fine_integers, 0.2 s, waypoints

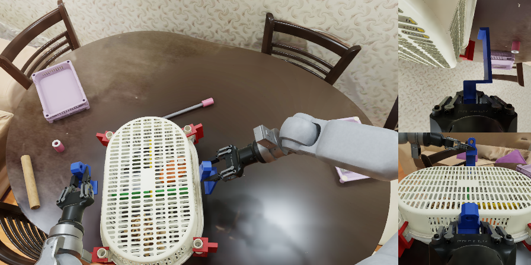R 424 -158 190, 17 79 -59, 98 -21 0, 44. L 519 173 225, 95 -22 -23, 17 96 -22, 24. Camera 66 -25 1026, 50 -16 -85, -30 -95 0
42444,-15802,19046,-18590,-14992,-9469,4392,51899,17281,22534,17,18123,-3249,2350

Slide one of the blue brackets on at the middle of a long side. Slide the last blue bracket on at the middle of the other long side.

42430,-15839,19056,-18609,-14997,-9476,0,50255,17084,20171,717,18351,-3001,0
